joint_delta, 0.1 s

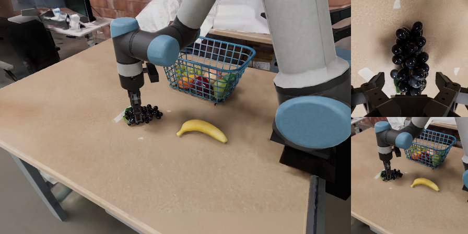R joints -185 -62 123 -151 -90 131, 499 94 40, 0 0 -100, -70 71 0, 85. Camera 74 559 511, 39 -67 -63, -87 -49 -1

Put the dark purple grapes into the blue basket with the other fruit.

R499522503475500499485
